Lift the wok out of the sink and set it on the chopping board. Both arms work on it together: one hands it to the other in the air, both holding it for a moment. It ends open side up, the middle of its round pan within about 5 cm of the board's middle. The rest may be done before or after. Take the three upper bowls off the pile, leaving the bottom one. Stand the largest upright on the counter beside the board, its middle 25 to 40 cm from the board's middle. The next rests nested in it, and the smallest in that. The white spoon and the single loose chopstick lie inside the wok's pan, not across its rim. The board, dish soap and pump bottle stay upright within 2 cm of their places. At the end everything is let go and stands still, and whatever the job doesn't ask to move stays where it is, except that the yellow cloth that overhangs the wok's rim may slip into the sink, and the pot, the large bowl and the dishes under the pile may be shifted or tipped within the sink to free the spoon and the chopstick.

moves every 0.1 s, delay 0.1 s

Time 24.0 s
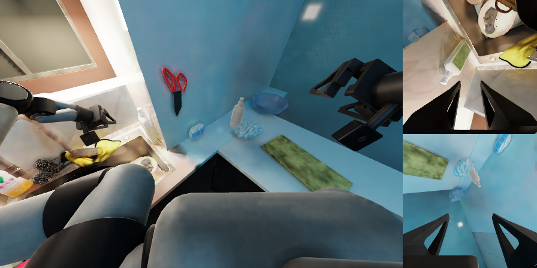C546 R580539314498562579413460529089e616566220 L402590347517584552408532477039e409550247

L494525498484497505500
L497526494483496506500
L498523492483496506500
L502524490483496507500e513471530
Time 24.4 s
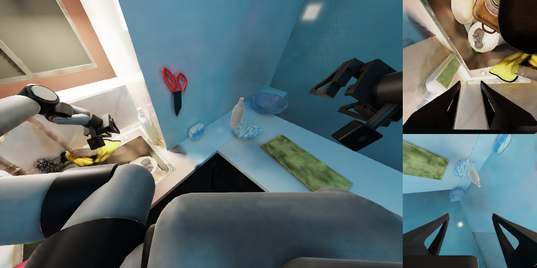C546 R580539314498562579413460529089e616566220 L400603345511594532408522467039e410534255

L503531484481496507500e514486529
L505537477480497506500
L503536476481498508500
L502520487489499506500
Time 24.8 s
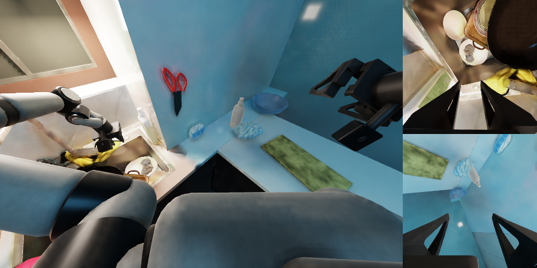C546 R580539314498562579413460529089e616566220 L402612340503599511409507459039e414526266

L501518486490500506500
L502523480488501508500
L504522482489502507500
L506523478490504506500
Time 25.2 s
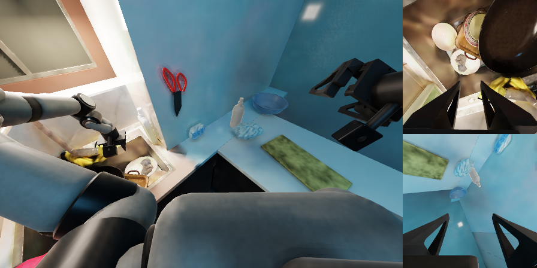C546 R580539314498562579413460529089e616566220 L403622333492599493409490460039e418525273

L505523475490505508500
L505522475491505507500
L504521474492507507500
L503520472492509509500
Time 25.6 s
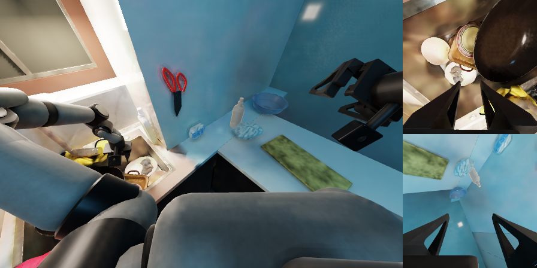C546 R580539314498562579413460529089e616566220 L405631324482597481408477468039e420526275

L504518474493508507500
L503517475494508507500e497504497
L502517475495509508500
L505517475495508507500
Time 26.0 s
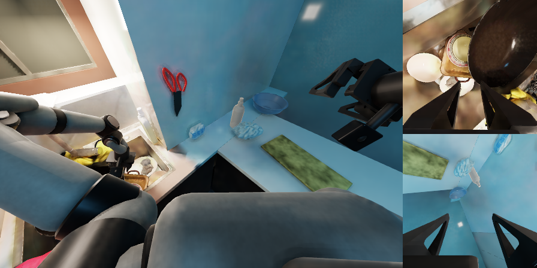C546 R580539314498562579413460529089e616566220 L406637314468592476409463482039e419526275

L503511484496504504500
L502508489497503503500
L501508488497504504500
L502508487497505504500
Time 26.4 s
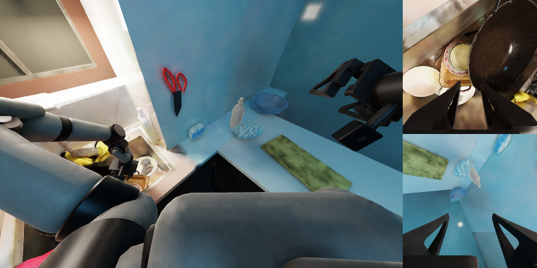C546 R580539314498562579413460529089e616566220 L407642308461588474410457490039e419528275

L502507488497504503500
L500506490498503502500
L500505492498503502500
L501505492498502502500
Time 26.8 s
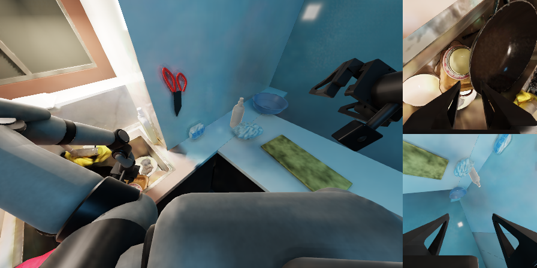C546 R580539314498562579413460529089e616566220 L408644304457586474411454496039e419529275

L501505492498502502500
L501504492498503502500
L501503495
L501502497
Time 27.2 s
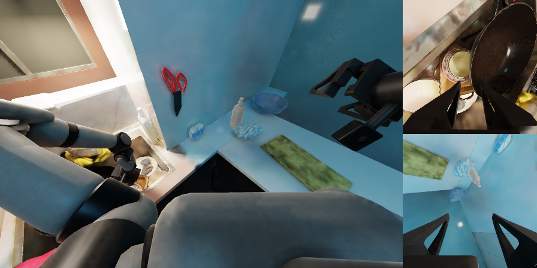C546 R580539314498562579413460529089e616566220 L408646301454585473412452499039e419529276

hold
hold
hold
L496504498
L494508497
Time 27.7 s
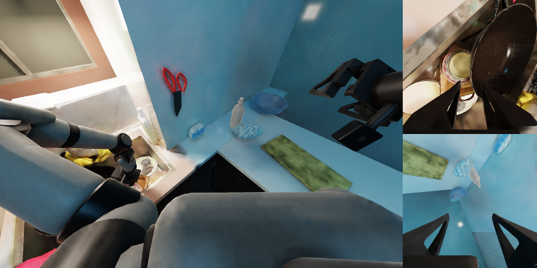C546 R580539314498562579413460529089e616566220 L408647301454584473412452500039e419530276

L491514495500499501500
L488519496
L488521495
L489521493
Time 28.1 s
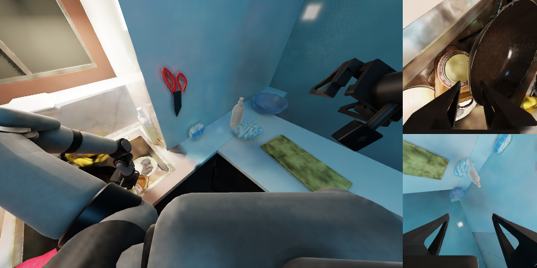C546 R580539314498562579413460529089e616566220 L404652299452583472413450500039e419535276

L491519494
L491517495
L493513497e505507507
L496507499e507501509
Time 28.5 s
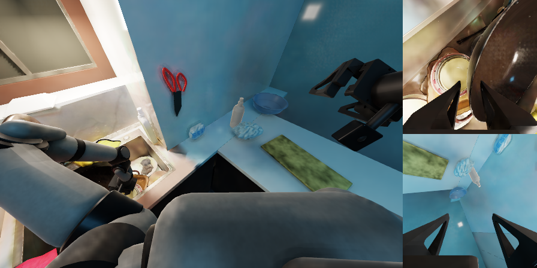C546 R580539314498562579413460529089e616566220 L400660296453584472413451500039e419540276

L496505499
L495506500
L495507498
L497507499
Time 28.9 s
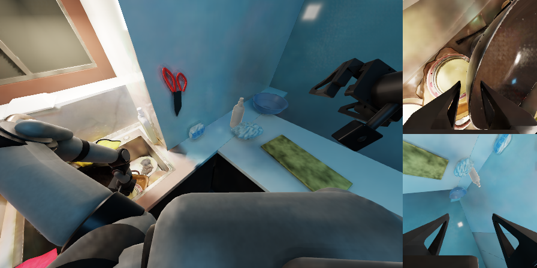C546 R580539314498562579413460529089e616566220 L399662295452583472413450500039e420541278

L497506501e506502508
L496506501e509500512
L496503500
L499502500
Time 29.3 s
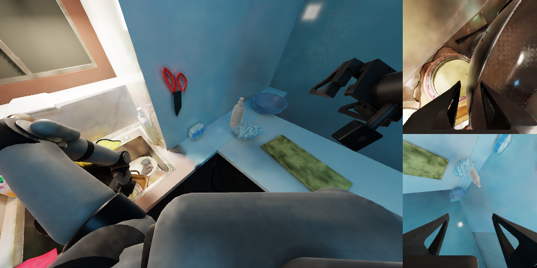C546 R580539314498562579413460529089e616566220 L397665295452584473413451501039e422542280

hold
hold
hold
hold
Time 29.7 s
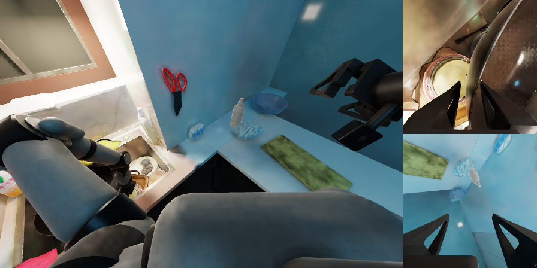C546 R580539314498562579413460529089e616566220 L397665295452583473413450501039e423542282

L500500500500500500460
L500500500500500500460
L500500500500500500477
L497499500500501501493
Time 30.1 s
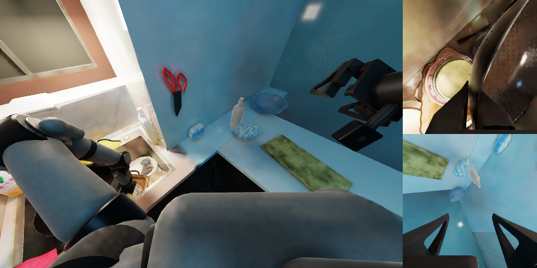C546 R580539314498562579413460529089e616566220 L398666295454584472412452500007e423542282

L497498500500501501494
L498499500500500501494
hold
L499499500
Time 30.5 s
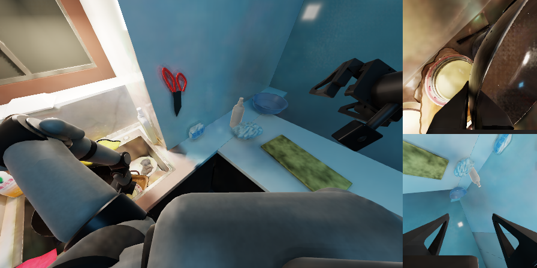C546 R580539314498562579413460529089e616566220 L398666294454584472412452500006e423542282

L498499500
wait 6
L502496499
L503494498499500499494
L506487496498500498494
L507481494497500498494
L509476494497501498494
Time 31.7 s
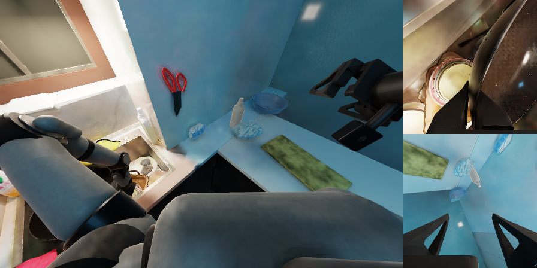C546 R580539314498562579413460529089e616566220 L400664291455584470412453500006e423539281

L507475497498501498494
L506473499498501499494
L506471498498501499494
L507467501501502499494e497470489
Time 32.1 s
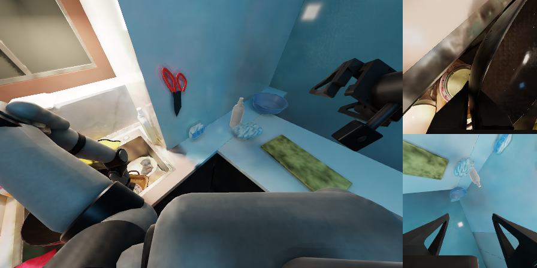C546 R580539314498562579413460529089e616566220 L404655287459585467410457501006e422531279

L506464507504501500494e497466485
L504462514507502502494
L500460521510502503494
L497458526511503504494
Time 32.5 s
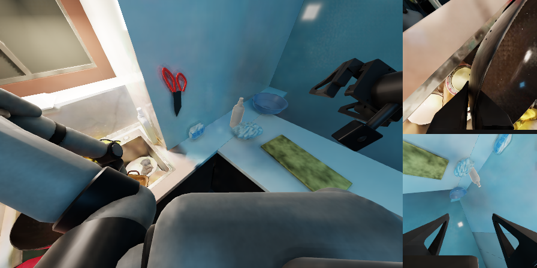C546 R580539314498562579413460529089e616566220 L408643287461587470409458498006e421519275

L497457526511502504494
L497472518507502503494
L495486511502503503494
L495495505
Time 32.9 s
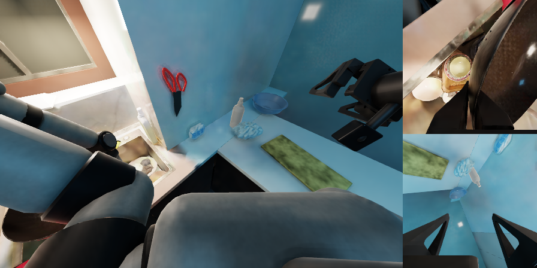C546 R580539314498562579413460529089e616566220 L408632293458589480410456493006e424508271

L495495504e499499498
L495495504e500498498
L495495506
L494495506
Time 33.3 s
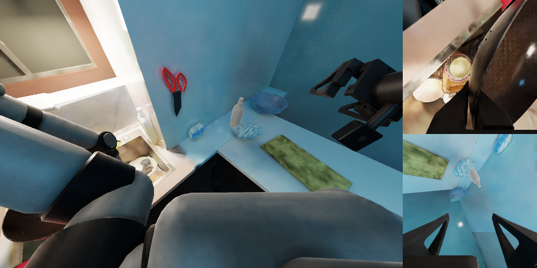C546 R580539314498562579413460529089e616566220 L409632292458588479410456495006e423508270

L495495505
L496497503
L498499501
hold
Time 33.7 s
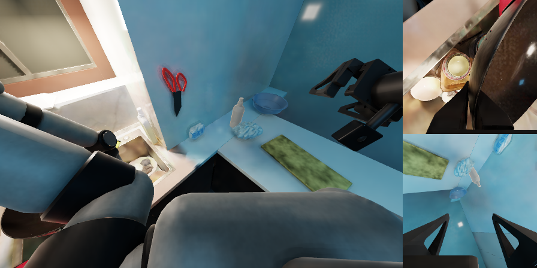C546 R580539314498562579413460529089e616566220 L407631294456588481411455495006e424507270

hold
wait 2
R498499504500499500460 L502499501500498500494
R496498507501498499460 L504499502500496500494
R490496516502496498466 L510498504501493500494
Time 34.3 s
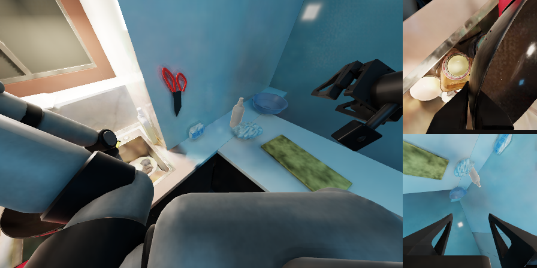C546 R580539315498562579413461529063e616565221 L408630294456588480411454494006e424507271

R485494523503494497487e511489523 L515497505501490500494
R481494529503493496500e513483527 L518496506501488499494
R480490530505492495500 L518496508501487500494
R482491526504493496500 L514497507501488501494
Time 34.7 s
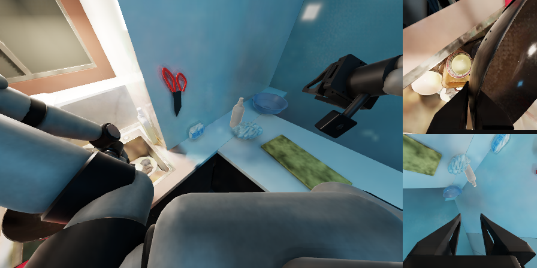C546 R576538323495560580410463522039e620561228 L413629296459588475413454483006e424507271

R483493526503494497500 L514497506501488500494e496504498
R482491529504493497500 L514496505500487500494e496504498
R482492528504493496500 L516497506501488500494
R482492529504493496500 L516498507502488500494
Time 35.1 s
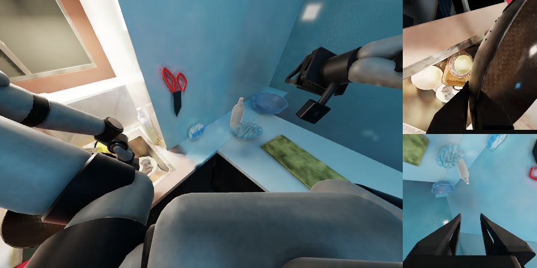C546 R568536334490556582406467511039e623552237 L417626299462587468418452468006e424508271

R481492530504493496500 L515497505501487500494
R482492528503493496500 L515497503500487499494
R481492528503493496500 L514497503500487499494
R481492531504493497500 L513497504501486500494
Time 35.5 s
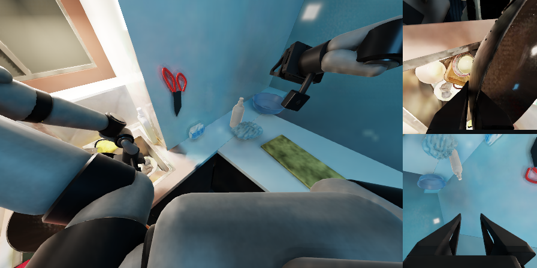C546 R561534345485553583404472500039e624542246 L423624302467587464425453454006e424508272

R481493528504493497500 L512497503501487500494
R482493528504493496500 L513497502500488500494
R481492530504493496500 L513496502500487500494
R482493529503493496500e489481526 L512496503501487500494
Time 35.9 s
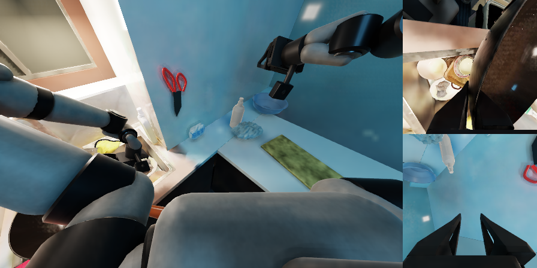C546 R554532357479549584403477489039e622532255 L427622304472587459435452442007e424508272

R480494528503492496500e487482526 L511496501500487499494
R478501529501491496500 L512495502500486499494
R479505527500492495500 L512495503501487500494
R477505519498489495500 L514495503501485500494
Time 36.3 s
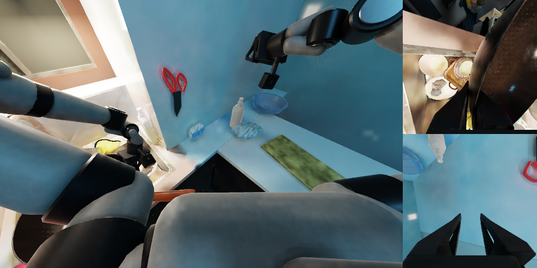C546 R546529369472547584404482478039e617524265 L430620306479587456447452430007e424508272

R476511514494486495500 L516494502500483499494
R480519501491487495500 L519493501500481498494
R483522489489488495500 L518494502500481499494
R488525480487490496500 L519493503500482499494
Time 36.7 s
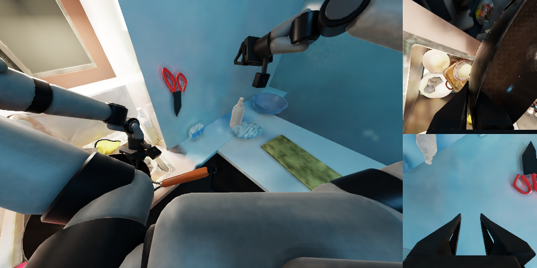C546 R538534374462554575408486464039e611517273 L434617309488588453465452420007e425507272

R492525477486492498500 L520494501500482498494
R495515483491495499500 L514497499500488498494
R497515483492495499500 L515497499499488498494
R495521476489493498500 L519496500499485498494
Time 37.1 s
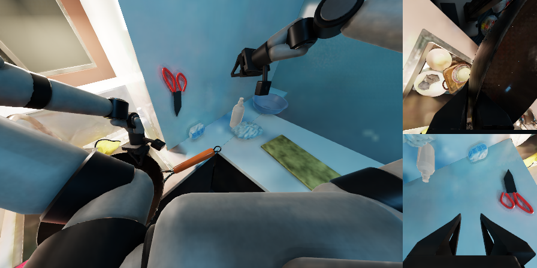C546 R535543367457567561412483456039e610516274 L438614311497588453484453413007e425506271

R496519480490495499500 L519498498499488497494
R497518481490495499500 L517499499499488498494
R496522475488493499500 L520498501499484498494
R496519479490495499500 L520499500499487497494
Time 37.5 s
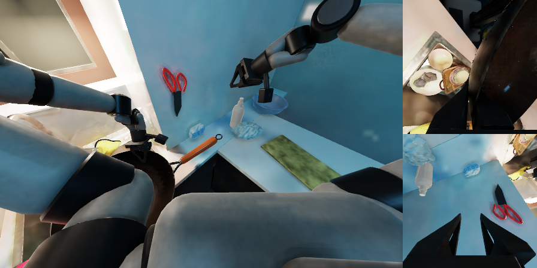C546 R533551357454576545416478451039e610516274 L443612314506588453502453412007e425506272

R495518479490495499500 L517500501500488498494
R496523475488494498500 L520499503500484499494
R496520479490494499500 L520499501499487497494
R496520479490494499500 L519499500499488498494
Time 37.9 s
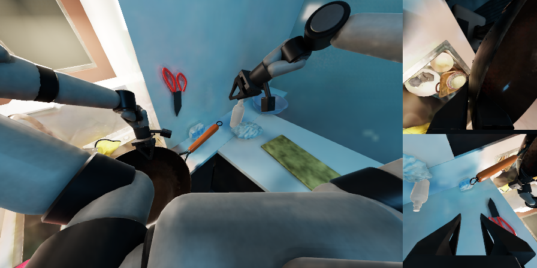C546 R532557349453582532418473449039e610516275 L448610316513589456516454413007e426506273

R496523475487494498500 L521499501499484499494
R497520479489495498500 L521498500499487497494
R496520479490494499500 L518499499499487498494
R496522474488493499500 L520499498499484499494
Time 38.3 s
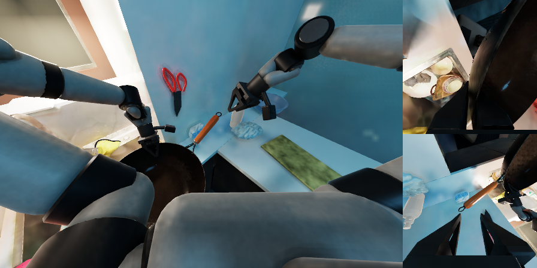C546 R531566340453587515422467447039e609516277 L455608318521589459532454417007e426507274

R497521478489495498500 L521498498499487497494
R497520480490495499500 L519498497499488497494
R496518479490495499500 L519500496499486498494
R497519478490495498500 L521498496498487497494
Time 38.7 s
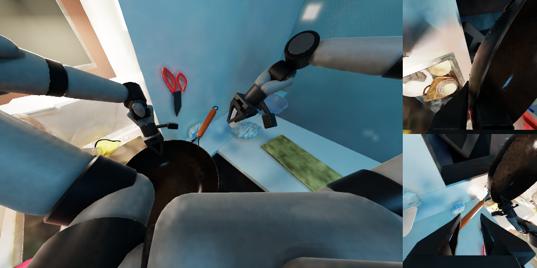C546 R530573332454589500425461447039e608517279 L461607320527589464546455423007e427507275

R498512486493497499500 L514499495498492498494
R498509489494497500500 L511500495499493498494
R498509489494497500500 L512499495499493498494
R498510489495497499500 L515498494498493497494
